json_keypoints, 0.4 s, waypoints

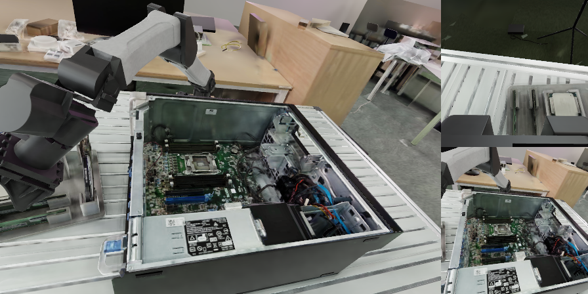R 609 -98 72, 54 -48 -69, -73 -68 -10, 16. Camera 764 221 464, -77 -10 -62, -29 93 22
{"arm": {"points": [543.5, -39.8, 154.1, 622.0, -85.5, 73.6, 595.6, -110.2, 70.0]}}

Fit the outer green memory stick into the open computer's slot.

{"arm": {"points": [548.8, -39.4, 127.1, 627.0, -84.9, 46.2, 600.6, -109.6, 42.8]}}
